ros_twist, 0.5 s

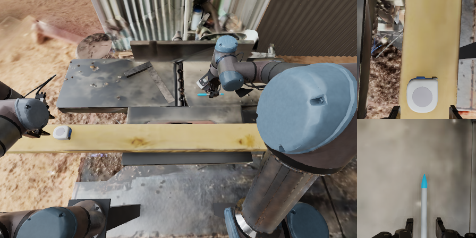R 572 -182 19, 1 1 -100, -100 -2 -1, 33. L 344 508 133, 0 0 -100, -100 -5 0, 66. Camera 69 6 752, 44 -2 -90, -2 -100 1

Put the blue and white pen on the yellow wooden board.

right_twist: {linear: {x: 0.000, y: 0.000, z: -0.007}, angular: {x: 0.00, y: 0.00, z: 0.00}}
right_gripper: {position: 0.033}
left_twist: {linear: {x: 0.000, y: 0.000, z: 0.000}, angular: {x: 0.00, y: 0.00, z: 0.00}}
left_gripper: {position: 0.066}
